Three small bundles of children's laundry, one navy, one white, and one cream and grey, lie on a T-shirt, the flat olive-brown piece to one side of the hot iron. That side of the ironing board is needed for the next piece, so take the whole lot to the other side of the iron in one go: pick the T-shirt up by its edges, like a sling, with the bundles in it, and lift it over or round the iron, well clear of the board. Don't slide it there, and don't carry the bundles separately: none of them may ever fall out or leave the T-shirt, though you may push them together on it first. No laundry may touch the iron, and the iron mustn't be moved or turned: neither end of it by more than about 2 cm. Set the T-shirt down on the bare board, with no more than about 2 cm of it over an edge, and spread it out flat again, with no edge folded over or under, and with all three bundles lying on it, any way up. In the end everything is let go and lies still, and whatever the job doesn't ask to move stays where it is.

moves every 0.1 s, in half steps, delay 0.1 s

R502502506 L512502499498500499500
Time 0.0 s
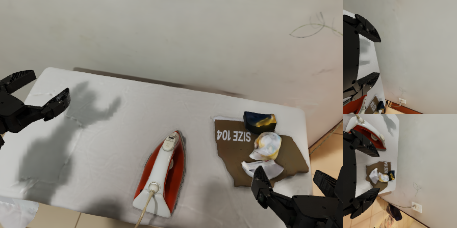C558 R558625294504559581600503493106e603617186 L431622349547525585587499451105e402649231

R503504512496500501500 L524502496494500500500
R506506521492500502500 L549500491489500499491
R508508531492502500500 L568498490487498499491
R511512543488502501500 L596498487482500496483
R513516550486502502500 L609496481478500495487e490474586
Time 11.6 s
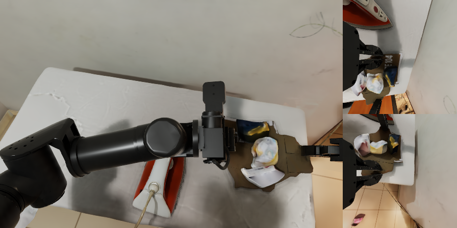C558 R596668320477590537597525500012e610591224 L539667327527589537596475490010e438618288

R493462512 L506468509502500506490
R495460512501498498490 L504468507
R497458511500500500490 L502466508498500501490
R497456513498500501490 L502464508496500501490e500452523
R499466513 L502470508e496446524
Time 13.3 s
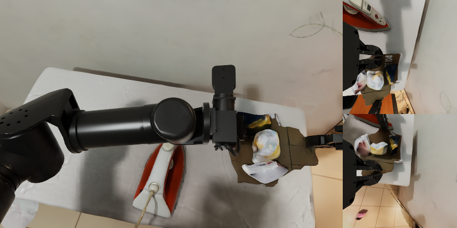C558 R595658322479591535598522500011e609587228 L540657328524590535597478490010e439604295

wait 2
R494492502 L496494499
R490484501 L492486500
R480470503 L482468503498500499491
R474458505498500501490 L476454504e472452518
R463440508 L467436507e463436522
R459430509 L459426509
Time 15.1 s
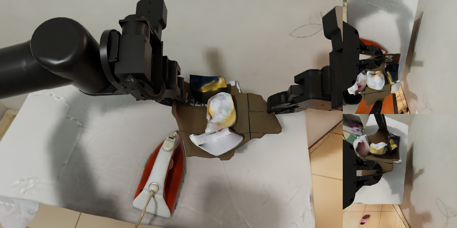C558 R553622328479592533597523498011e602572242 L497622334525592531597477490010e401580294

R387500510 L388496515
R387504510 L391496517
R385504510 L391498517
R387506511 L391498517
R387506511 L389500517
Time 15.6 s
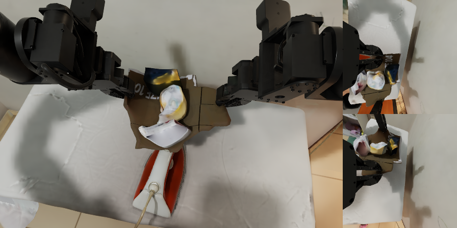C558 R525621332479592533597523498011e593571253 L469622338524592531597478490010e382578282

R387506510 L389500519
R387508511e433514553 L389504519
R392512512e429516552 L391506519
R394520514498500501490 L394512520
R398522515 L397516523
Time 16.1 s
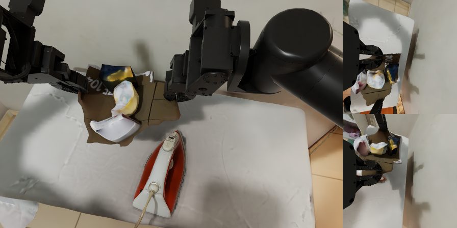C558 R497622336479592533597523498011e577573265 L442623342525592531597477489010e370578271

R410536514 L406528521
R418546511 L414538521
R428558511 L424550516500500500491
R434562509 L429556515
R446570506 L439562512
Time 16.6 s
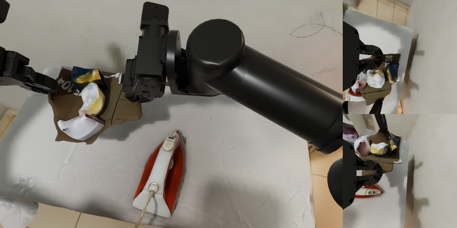C558 R477632340479592534597523498011e561576272 L422633346526591531597477489010e365579265

R452574505 L447568512
R461578502 L456570507
R465578499500500500490 L460570505501500502491
R474576497502500499490 L468570502504500501491
R480574493503500497490 L475570498506498500491
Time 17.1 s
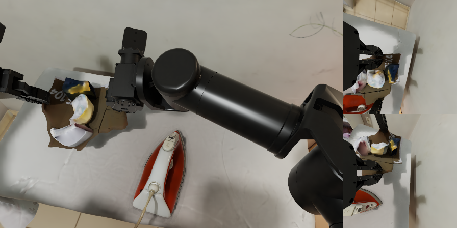C558 R467648342479591535597523498011e552584274 L412649349526591533597477488010e363581261

R487568491503500497490 L486564493504500501491
R491564488504498499490e498546494 L492558492504500501491
R499554490504498501490e506544492 L494550493
R499548488 L494546491502500499491
R504540493499500504490 L493538498501500498491
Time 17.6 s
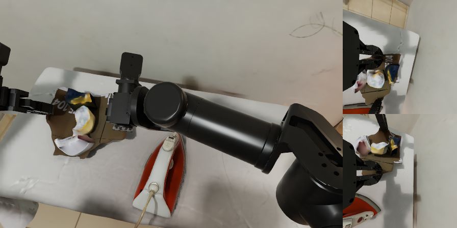C558 R465661342479589540597523499011e552593273 L411662348527589538596476488010e361583257

R507538494 L491536496499500496491
R511536495500500506490 L489532499498500494491
R509534494501498510490 L487532499498500492491
R511534493501500510490 L487530499497500490491
R511532493498500509490 L489528497497500490491
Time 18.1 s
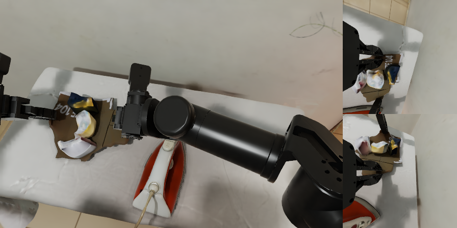C558 R467668342473587541595530499011e556597271 L409668349533587537594469487010e361584257

R507526494498500509490 L491526496498500492491
R507524494500500506490 L493524498498500494491
R505520495 L495518497
R503516495499500502490 L497514497498500499491
R501510496 L499510496
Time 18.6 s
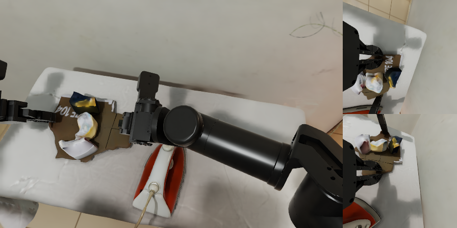C558 R467672341468586541594535499010e559600270 L408672349538585537593464488010e361585257

R503510497 L499510496
R503506497 L501508496
R503506497e505512495 L501506496
R503506497e503512495 L501506498
R501506496 L501506498
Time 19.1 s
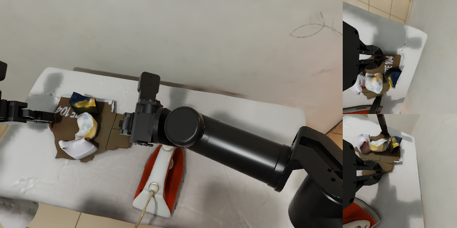C558 R468673341468586540593536499010e559601269 L408673349538585537593464488010e361585257

R501504498 L499506496
R501504498 L499504496
hold
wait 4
R500500500501500502506 L500500500499500498507
hold
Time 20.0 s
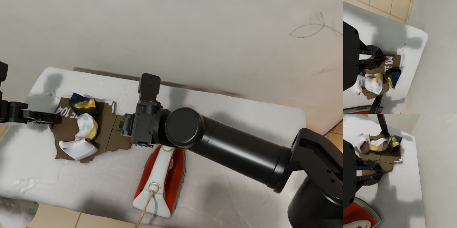C558 R468674341468586540593536499010e559602269 L408673348538585536592464488010e361585257

hold
hold
hold
R500498500500500500514 L500500500500500500514
R500498500500500500507 L500500500500500500508
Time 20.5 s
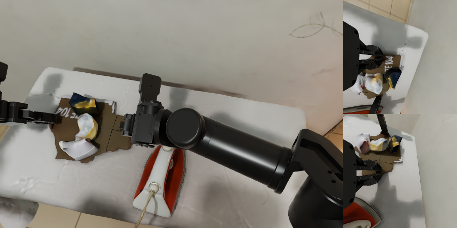C558 R468674341467586540593536499013e559602269 L408673348538585536592463488012e361585257

R498500501500498500505 L501498502502500499505
L501498504
hold
R497500497
R497498497500500500510 L498496501500500500510
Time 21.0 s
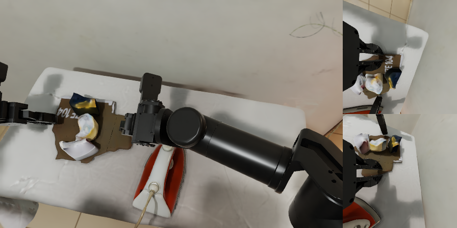C558 R468674341467586540593536499018e560602269 L408673348538585536592463488018e361585256

R499496496500500500510 L498494501500500500510
R504480493500500500510 L493478498500500500510
R510466491500500500505 L490462494502500499505
R514448492500500500507 L488444495502500499507
R513440488500502500505 L488438493502500499505
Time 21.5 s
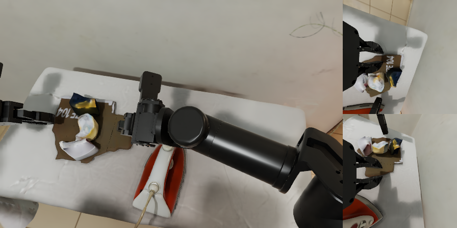C558 R469668339467586540593536500030e562600269 L406668346538586535592464488029e360583254

R513424488502500501518 L488418495502500499518
R513412486502500501516 L485408491502500499516
R517404487502500499527 L486398495504500499527
R515402486501500502519e522478496 L486398493504498499519
R512420491501500502520e515486496 L489416497504498499520
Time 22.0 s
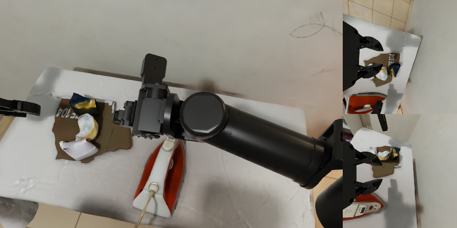C558 R473647335468586540594535500058e568594268 L402648342538586535592464488057e358580250

R509440494501500502512 L489436499504500499512
R505470495502500499508 L496466499502500499508
R504488501 L499484504
L501496502
R504502501 L501496502
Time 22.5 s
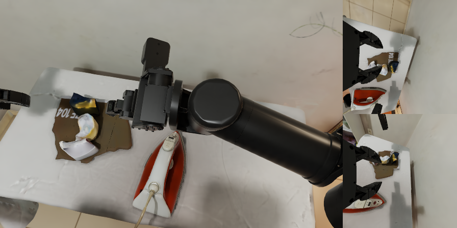C558 R473639334467585541593536500070e570592268 L401640342538585536592464488069e358578249

R504502501 L501496502
R504502501 L501496502
L501496502
hold
hold
hold
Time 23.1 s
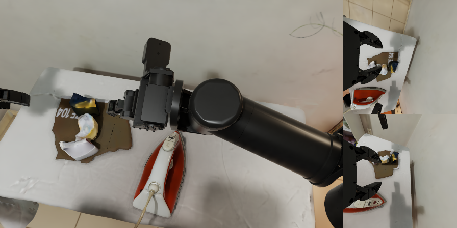C558 R474640334467585541593536500070e570592268 L401640342538585536592464488069e358578249

hold
hold
hold
hold
hold
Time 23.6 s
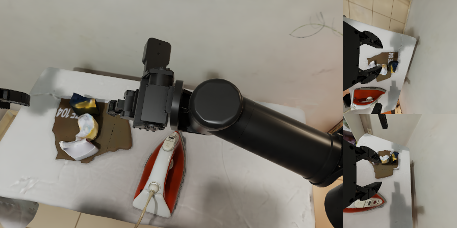C558 R474640334467585541593536500070e570592268 L401640342538585536592464488069e358578249

hold
hold
hold
hold
hold
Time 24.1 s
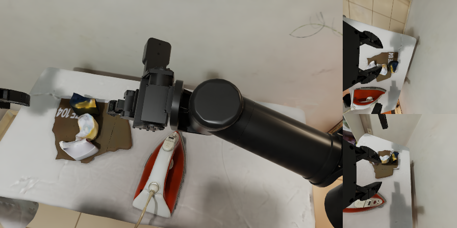C558 R474640334467585541593536500070e570592268 L401640342538585536592464488069e358578249

done
